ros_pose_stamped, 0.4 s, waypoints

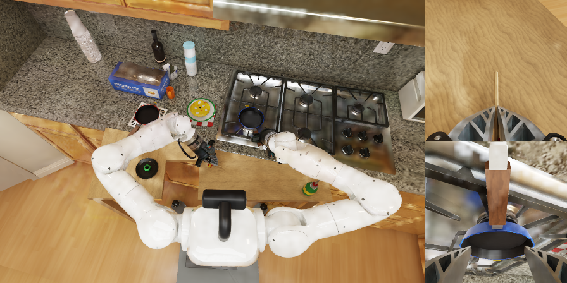R 477 -183 111, 64 15 -75, -22 98 0, 50. L 338 31 34, -28 -56 -78, -89 46 -1, 3. Camera -111 20 1102, 47 3 -88, 3 -100 -1
right_pose: {position: {x: 0.4772, y: -0.1830, z: 0.1113}, orientation: {x: -0.104, y: 0.931, z: 0.040, w: 0.349}}
right_gripper: {position: 0.0496}
left_pose: {position: {x: 0.3380, y: 0.0311, z: 0.0344}, orientation: {x: 0.486, y: -0.807, z: 0.178, w: 0.284}}
left_gripper: {position: 0.0028}

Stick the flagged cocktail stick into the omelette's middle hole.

right_pose: {position: {x: 0.4772, y: -0.1829, z: 0.1112}, orientation: {x: -0.104, y: 0.930, z: 0.040, w: 0.349}}
right_gripper: {position: 0.0498}
left_pose: {position: {x: 0.3923, y: 0.0470, z: 0.0710}, orientation: {x: 0.429, y: -0.875, z: 0.152, w: 0.166}}
left_gripper: {position: 0.0000}
